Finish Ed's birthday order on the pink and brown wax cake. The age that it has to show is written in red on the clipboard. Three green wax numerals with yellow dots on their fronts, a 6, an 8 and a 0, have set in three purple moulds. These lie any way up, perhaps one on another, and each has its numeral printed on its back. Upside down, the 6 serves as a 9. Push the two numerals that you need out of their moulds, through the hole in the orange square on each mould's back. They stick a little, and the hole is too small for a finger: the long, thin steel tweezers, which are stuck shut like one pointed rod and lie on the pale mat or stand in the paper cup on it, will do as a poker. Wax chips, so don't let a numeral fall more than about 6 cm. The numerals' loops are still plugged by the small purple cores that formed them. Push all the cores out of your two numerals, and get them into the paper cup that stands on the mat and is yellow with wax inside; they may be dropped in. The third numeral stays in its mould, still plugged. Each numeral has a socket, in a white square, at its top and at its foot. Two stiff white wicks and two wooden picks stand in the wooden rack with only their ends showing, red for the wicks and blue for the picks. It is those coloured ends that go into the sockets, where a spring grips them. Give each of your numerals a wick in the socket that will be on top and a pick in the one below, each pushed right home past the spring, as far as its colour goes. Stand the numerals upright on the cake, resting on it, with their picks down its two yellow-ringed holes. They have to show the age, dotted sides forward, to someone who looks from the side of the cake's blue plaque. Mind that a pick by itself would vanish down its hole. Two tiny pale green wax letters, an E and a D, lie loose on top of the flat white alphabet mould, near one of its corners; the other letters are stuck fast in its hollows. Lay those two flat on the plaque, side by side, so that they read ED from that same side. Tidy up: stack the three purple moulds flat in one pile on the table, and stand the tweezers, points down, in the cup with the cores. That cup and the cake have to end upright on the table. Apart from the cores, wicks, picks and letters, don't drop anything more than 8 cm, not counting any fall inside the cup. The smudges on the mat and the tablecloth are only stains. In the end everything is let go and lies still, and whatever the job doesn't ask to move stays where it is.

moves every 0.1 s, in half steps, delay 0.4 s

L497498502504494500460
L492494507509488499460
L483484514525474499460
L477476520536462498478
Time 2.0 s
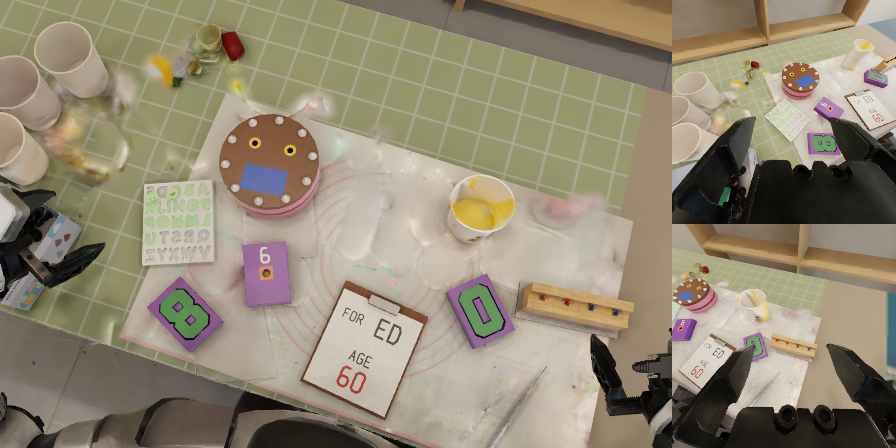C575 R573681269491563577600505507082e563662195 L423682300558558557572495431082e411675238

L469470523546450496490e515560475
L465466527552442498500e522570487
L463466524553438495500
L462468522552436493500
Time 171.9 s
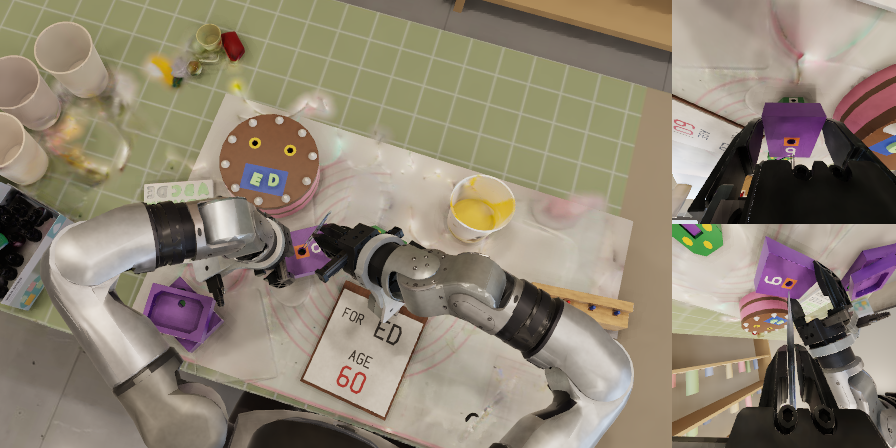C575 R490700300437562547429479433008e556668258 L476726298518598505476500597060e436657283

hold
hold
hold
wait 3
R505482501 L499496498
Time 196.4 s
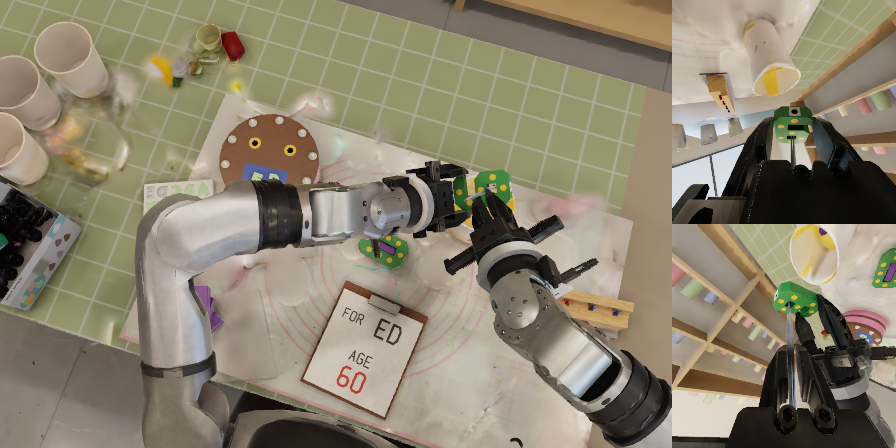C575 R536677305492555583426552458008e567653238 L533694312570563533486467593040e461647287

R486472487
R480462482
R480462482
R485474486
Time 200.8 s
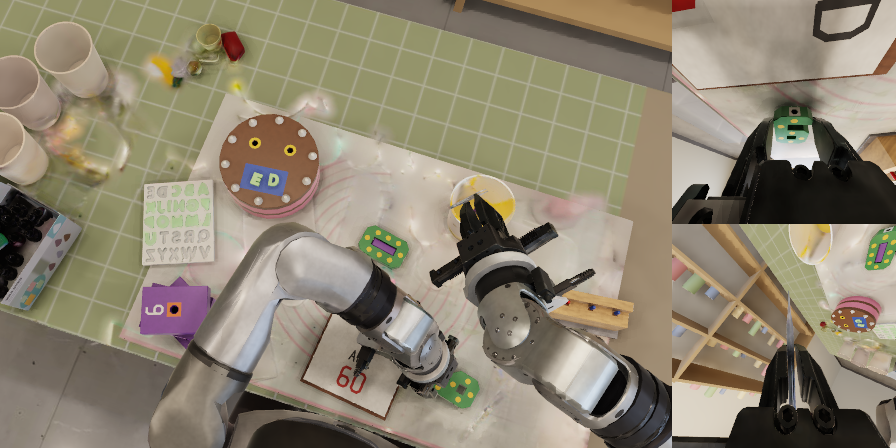C575 R530666300492555583426553458008e564646239 L528732259531593481552501586041e485660283

hold
hold
L499490503
L499480503
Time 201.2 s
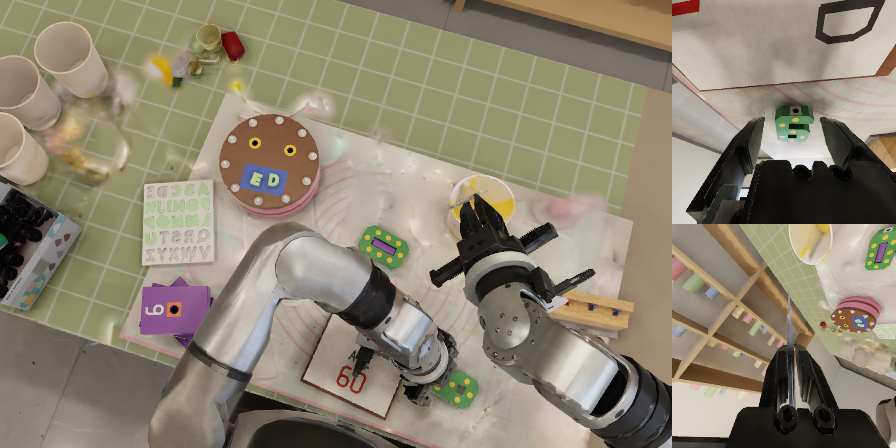C575 R530666300492555583426553458008e564646239 L528732259531593481552500586061e484659283

L496452505496496498500
L495430503493492495500
L505420509476470482500
L515424510461454469500
L523432519452440461500
L525436520452438461500
L524442530452434465500
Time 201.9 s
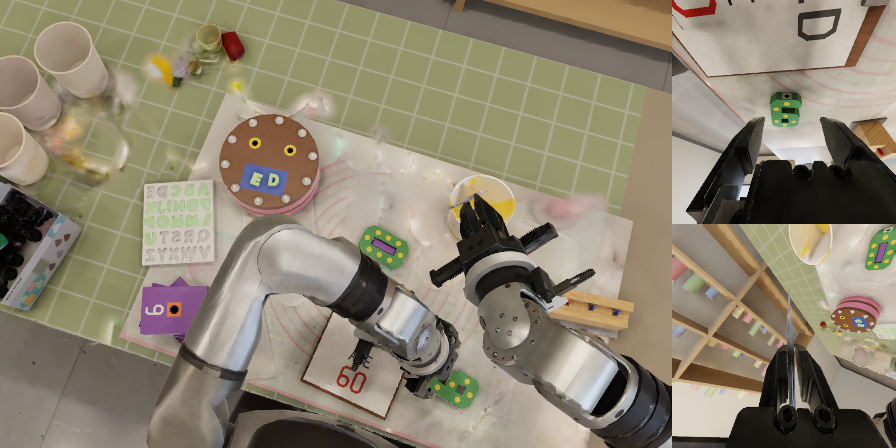C575 R530666300492555583426553458008e564646239 L528722261536591480546501589061e478656285

L521446536454432469500
L514454545454430476500e442546508
L512458549453428479500e449546504
L506464554453428486500
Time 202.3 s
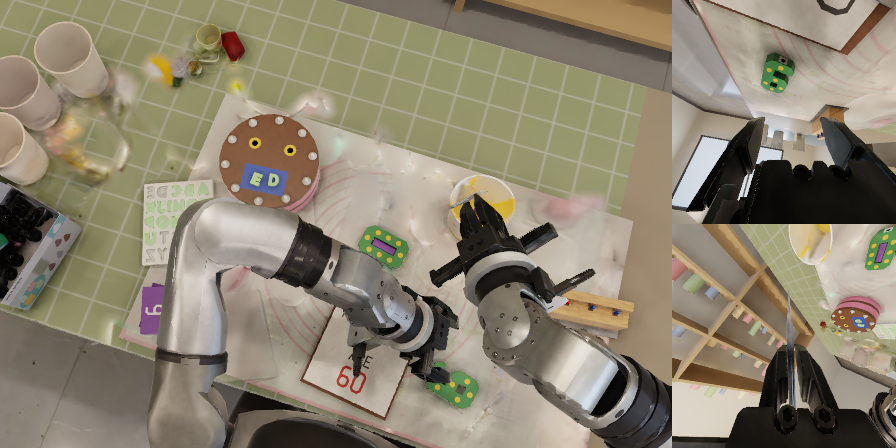C575 R530666300492555583426553458008e564646239 L531712267564574478510521597061e465659290

L500468560454428488500
L491480561450428494500
L487486561448428498500
L481496559446430503500
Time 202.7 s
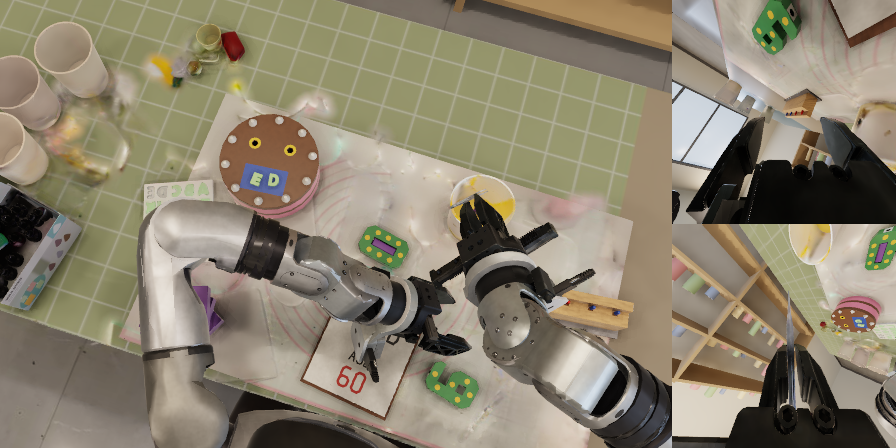C575 R530666300492555583426553458008e564646239 L533707276579561492472547584061e455666291

L477502560444430507500e484530496
L472512555442432511500e488530495
L471512554439434510500
L466518550438438513500
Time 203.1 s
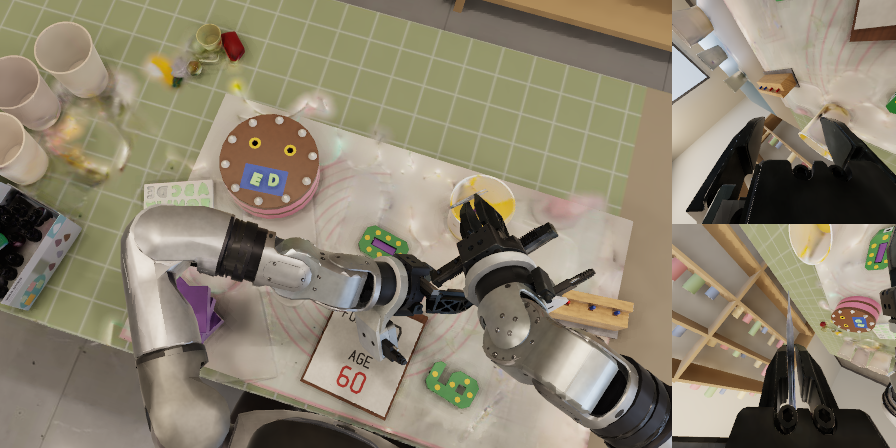C575 R530666300492555583426553458008e564646239 L530706287579561509443567547061e450670290

L461524541435442515500
L460530535432444514500
L460530530430446515500
L459530526427448514500
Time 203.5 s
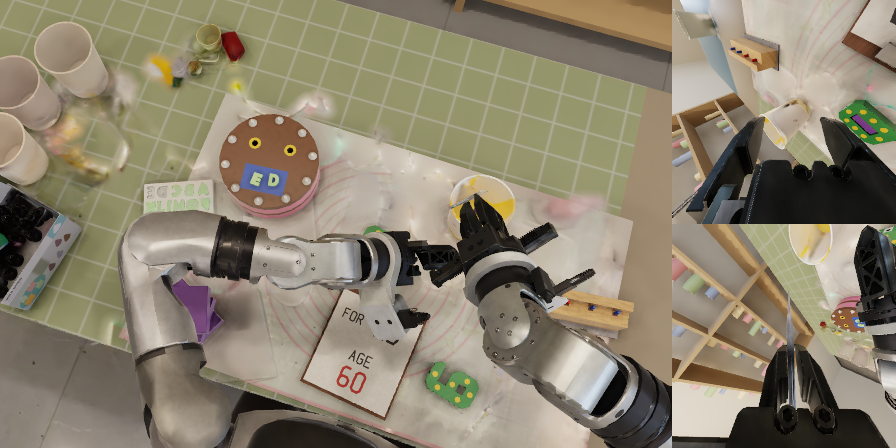C575 R530666300492555583426553458008e564646239 L524711297566574514427567489061e448675290

L461526520425452514500
L461524513425456511500
L464518509428460507500e505526497
L472512507440468505500e505524497
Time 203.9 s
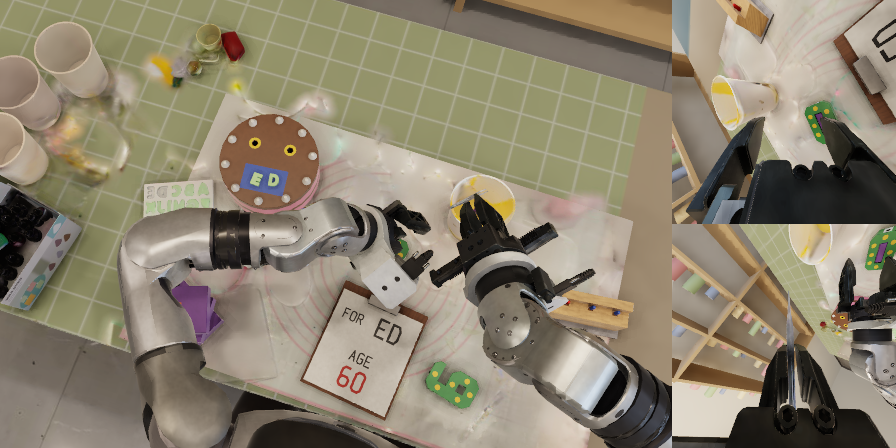C575 R530666300492555583426553458008e564646239 L516718302554584501432544441061e447677289

L481504507453474502500
L488498507469484499500
L495496503480490498500
L502494499491496496500
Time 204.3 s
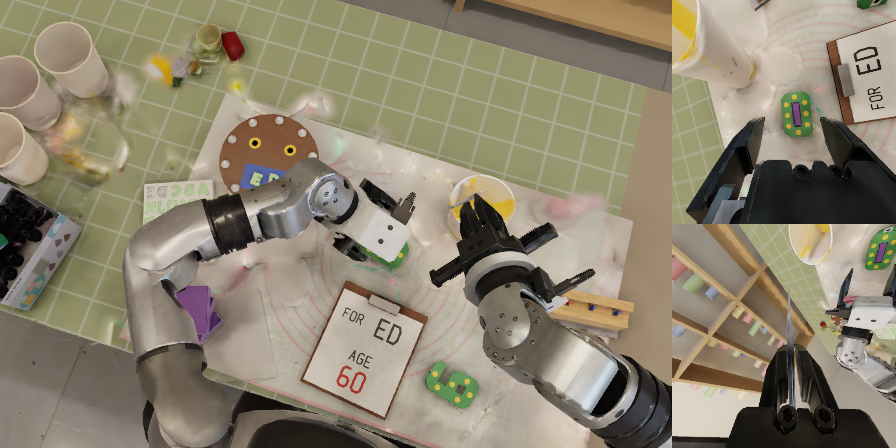C575 R530666300492555583426553458008e564646239 L509723304550584479447510416061e448680289

L506492499
L505490497
L506490499
L506490499
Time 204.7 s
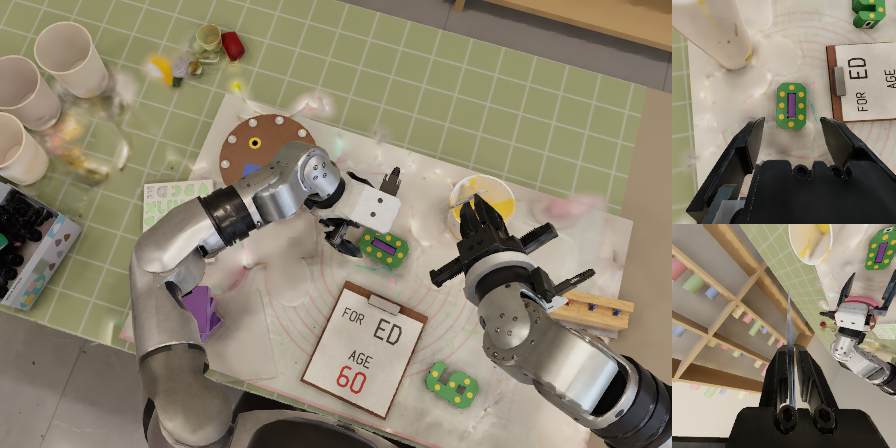C575 R530666300492555583426553458008e564646239 L507724305550582473453500412061e449681289

L505492497
L506492499
L506490499
L506490499
L508490498
L508490498
L508490498
L506490499
L506490499
L506490499
L505492497
L505492497
L506492499
L504494500
L504494500
L503494501
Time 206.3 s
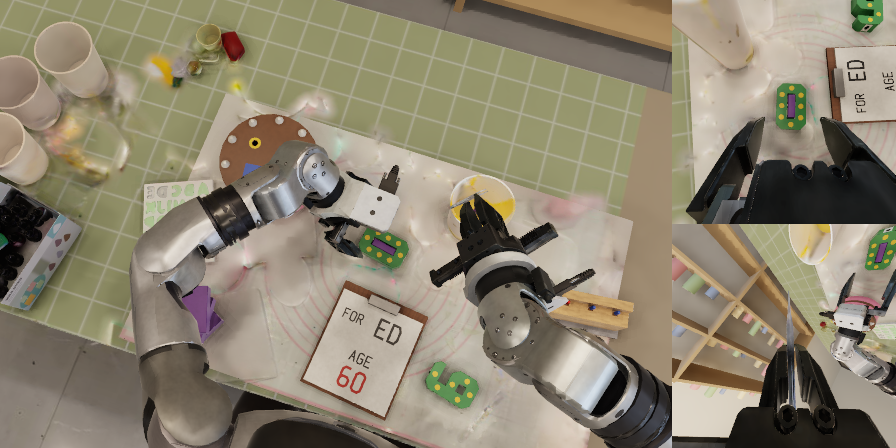C575 R530666300492555583426553458008e564646239 L507723304551581473453500412061e449682289

L503492501
L504492500
L503494501
L503494501
L509512499
L514530496501504497500
L514538496
L509536499
L504524500
L503518501
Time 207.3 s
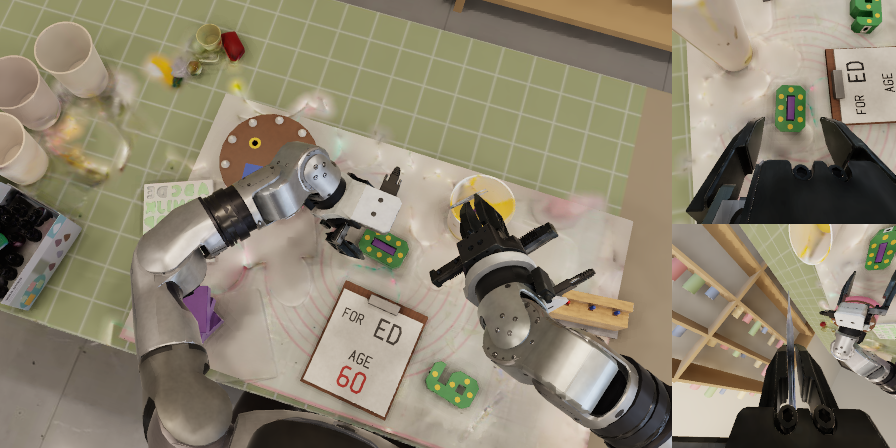C575 R530666300492555583426553458008e564646239 L509725304552580471453499412061e450683288

L501510502
L503504501
hold
hold
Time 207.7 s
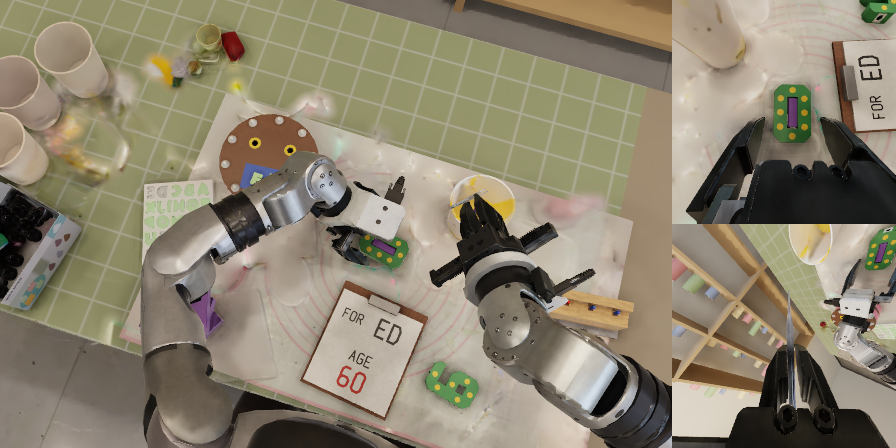C575 R530666300492555583426553458008e564646239 L510731303552581471452499412061e451685288

hold
L502500499502500499460
L502498499502500499460
L500498500502500499460
L498498501500500500460
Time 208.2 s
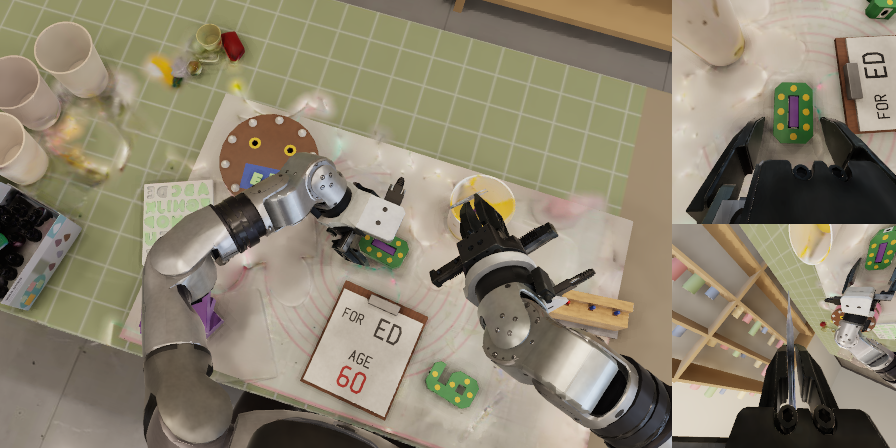C575 R530666300492555583426553458008e564646239 L510731303552581471452500412061e451686288

L500498500500500500460
L500500500500500500460
L501492502
L500484500
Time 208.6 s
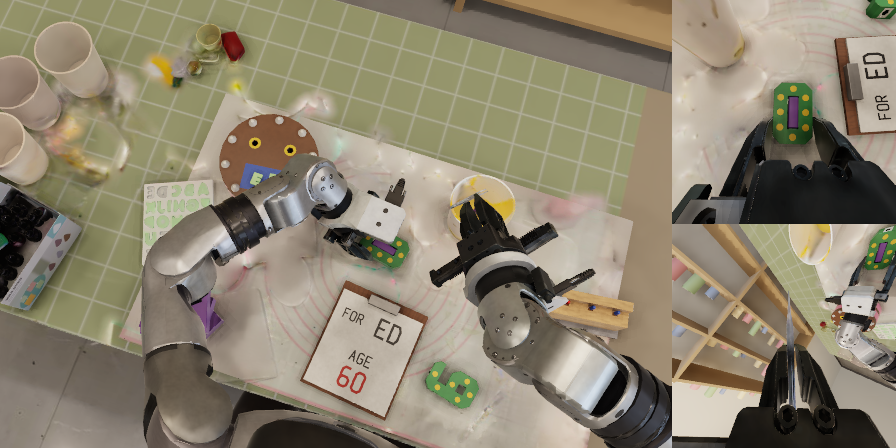C575 R530666300492555583426553458008e564646239 L510731303552581472452500412041e451686288

L505456501501500497490
L512430505503500494490
L535394508506496483490
L553372511507492473490
R504500502501502506492 L568362514509490464490
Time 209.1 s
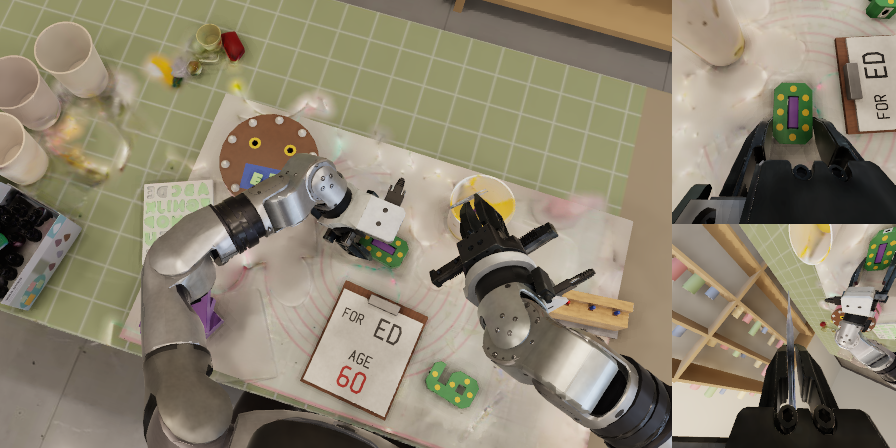C575 R530666300492555583426553458008e564646239 L510730304551581473452500412041e451684288

R508500502501506513492 L576362519511486459490
R520496507502514531493 L584376521511484452490
R527490507503520545492 L589388522511482447490e539504503
R527490507502520547493 L582428522509482448490e536528498
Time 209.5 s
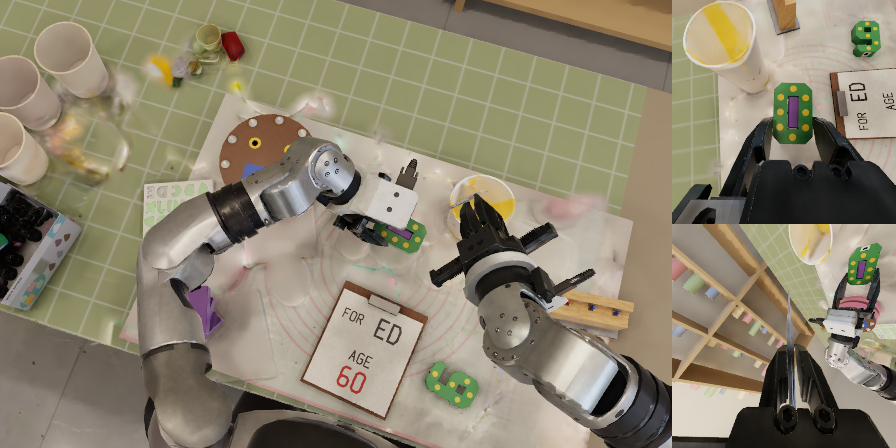C575 R530666300492555583426552458008e564646238 L517710306562576479456511411041e452679290

R520486507503518542493 L569460527510482453490
R510488506504512530493 L541486527509484467490
R506492503503508521492 L529488518508490477490
R501494502502504511493 L513488511505496488490
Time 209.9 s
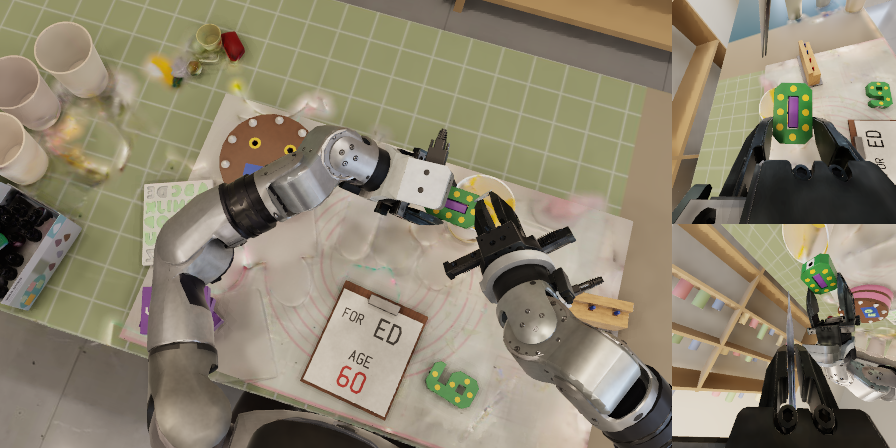C575 R535666301490553584412536468008e566648235 L533693308582556488469526409041e457678291

R500496500 L506490503503500494490
L501492502
L502492499
L502492499
